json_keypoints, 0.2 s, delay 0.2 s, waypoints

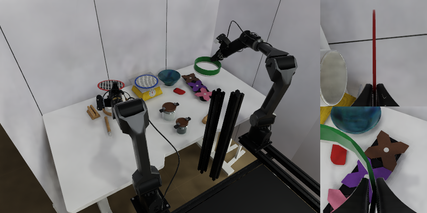R 398 -335 232, 64 29 -71, 41 -91 0, 6. L 503 219 166, 95 -25 -18, 15 -17 98, 3. Camera -393 497 848, 64 -40 -66, -53 -85 0
{"right": {"points": [320.6, -370.4, 317.3, 392.5, -323.7, 232.3, 403.0, -347.1, 232.2]}, "left": {"points": [388.5, 248.4, 187.7, 504.3, 216.7, 176.5, 501.0, 220.5, 154.5]}}

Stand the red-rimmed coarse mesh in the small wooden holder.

{"right": {"points": [320.7, -370.5, 318.1, 393.5, -326.2, 233.1, 401.7, -344.4, 233.0]}, "left": {"points": [393.5, 261.8, 230.0, 508.7, 238.6, 203.3, 504.8, 248.9, 185.6]}}
